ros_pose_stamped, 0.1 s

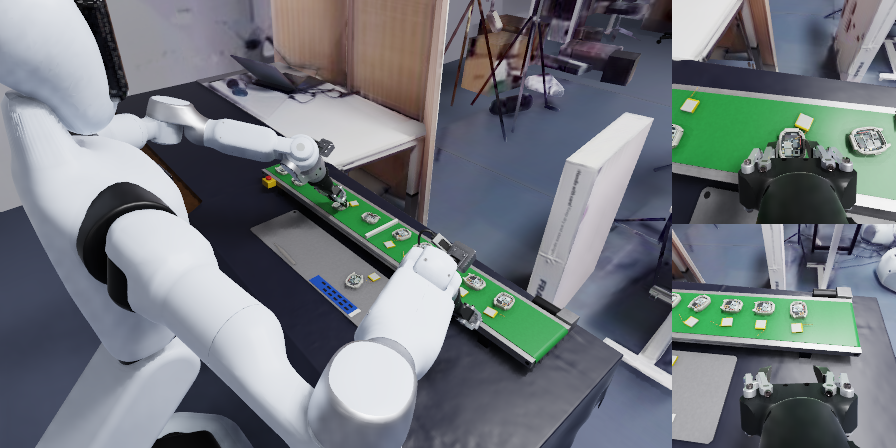R 537 -378 125, 61 5 -79, 8 -100 0, 65. L 691 195 69, 57 8 -82, 14 -99 0, 41. Camera -115 -723 854, 53 62 -58, 76 -65 1
right_pose: {position: {x: 0.5366, y: -0.3781, z: 0.1252}, orientation: {x: -0.946, y: -0.039, z: -0.322, w: 0.015}}
right_gripper: {position: 0.0652}
left_pose: {position: {x: 0.6906, y: 0.1948, z: 0.0686}, orientation: {x: -0.951, y: -0.069, z: -0.302, w: 0.022}}
left_gripper: {position: 0.0411}

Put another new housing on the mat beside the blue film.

right_pose: {position: {x: 0.5365, y: -0.3782, z: 0.1250}, orientation: {x: -0.946, y: -0.038, z: -0.322, w: 0.015}}
right_gripper: {position: 0.0660}
left_pose: {position: {x: 0.6887, y: 0.1941, z: 0.0794}, orientation: {x: -0.951, y: -0.068, z: -0.301, w: 0.022}}
left_gripper: {position: 0.0262}
